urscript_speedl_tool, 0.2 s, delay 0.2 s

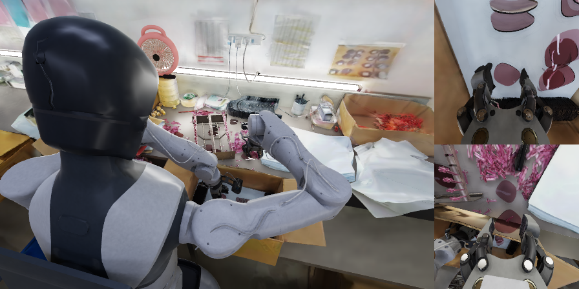R 165 707 629, -2 96 27, 100 0 7, 57. L 22 887 496, 27 96 -6, -23 1 -97, 54. Camera 935, 0 71 70, 100 0 0

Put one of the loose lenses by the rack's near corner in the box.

speedl(in_tool([0.000, 0.000, 0.000, 0.00, -0.01, 0.01]), a=5) # right
rq_move(221) # right
speedl(in_tool([0.002, 0.003, 0.000, -0.02, 0.03, 0.02]), a=5) # left
rq_move(99) # left
